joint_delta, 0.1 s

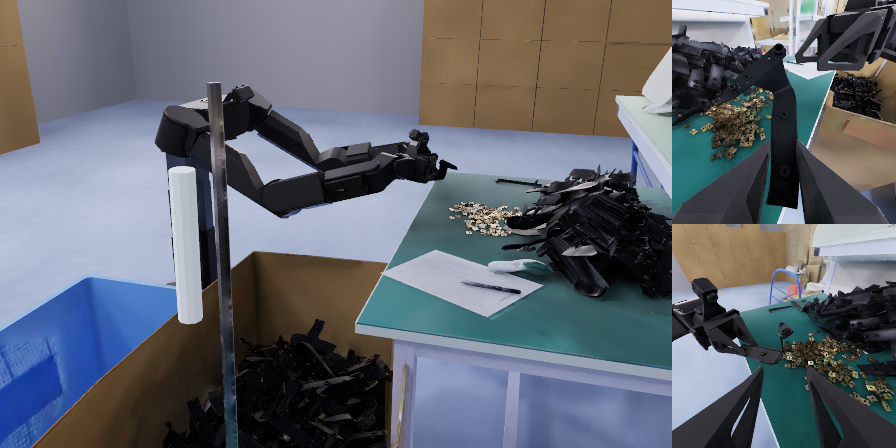R joints -65 3 19 -43 -38 47 39, 679 20 143, 47 85 -26, 87 -48 -1, 49. L joints 57 -15 -5 45 36 -65 -43, 656 147 85, 50 -82 -29, -86 -51 -2, 30. Camera 1036 -1728 622, -32 88 -34, 94 34 0

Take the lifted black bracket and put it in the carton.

R487491509530517508473501 L500500500500500500500470
